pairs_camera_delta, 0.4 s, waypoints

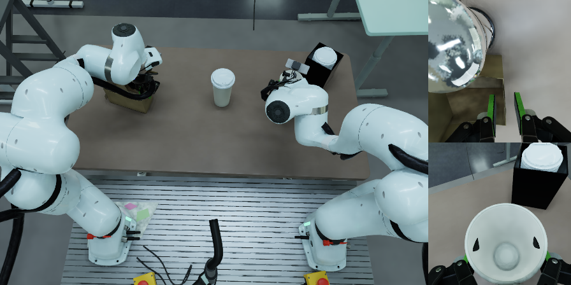R 285 -215 1223, 30 -39 87, 93 34 -17, 79. L -269 -191 1271, -1 43 90, 96 25 -11, 30. Camera 1164, 0 -43 -90

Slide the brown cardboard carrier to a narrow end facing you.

R: position x=-61 y=-10 z=+7 rotation rx=+0.0 ry=-2.2 rz=-4.2 grip=+1 | L: position x=+0 y=+6 z=+13 rotation rx=+0.1 ry=+0.6 rz=+0.2 grip=-25
